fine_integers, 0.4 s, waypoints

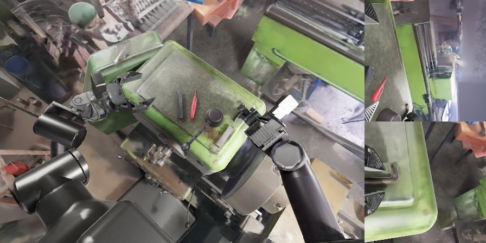R 595 49 33, 39 42 -82, 13 -91 -40, 30. L 372 341 134, 93 -25 -28, -26 -97 0, 103. Camera 220 16 794, 20 22 -96, 73 -68 0
59506,4939,3279,-26425,-515,-5815,2979,37242,34055,13400,23778,-3093,17818,10300

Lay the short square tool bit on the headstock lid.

57952,2390,9594,-25936,-2813,-6124,2970,37242,34055,13400,23778,-3093,17818,10300
